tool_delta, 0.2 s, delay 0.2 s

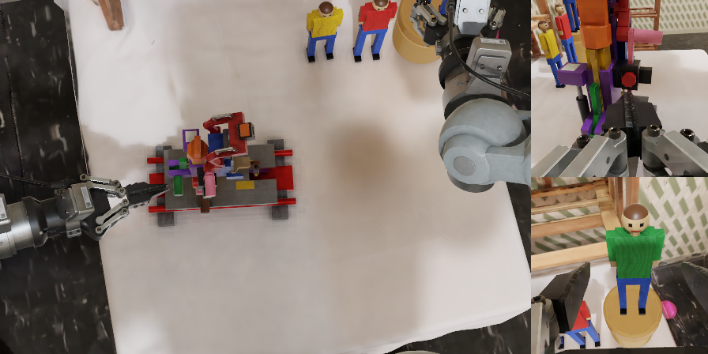R 257 1087 537, 5 50 86, 100 1 -6, 75. L -146 1188 278, 92 26 31, 32 0 -95, 0. Camera 1359, 0 97 24, 100 0 0

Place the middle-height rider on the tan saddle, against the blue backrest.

R500502511499500501499 L500500500
